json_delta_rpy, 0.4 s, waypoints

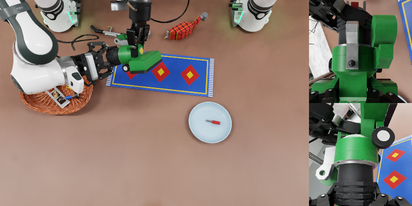R 384 -142 290, -53 74 -41, 74 18 -65, 61. L 398 -54 335, 65 -10 -75, -68 37 -64, 41. Camera 844 27 1039, -33 -2 -94, -2 100 -2

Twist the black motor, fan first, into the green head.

{"right": {"position": {"x": -2.9, "y": -1.2, "z": -0.9}, "rotation": {"roll": -0.3, "pitch": 3.1, "yaw": 1.0}, "grip": 0.23}, "left": {"position": {"x": -3.2, "y": -2.5, "z": 0.1}, "rotation": {"roll": -0.2, "pitch": 0.0, "yaw": -0.7}, "grip": 0.01}}
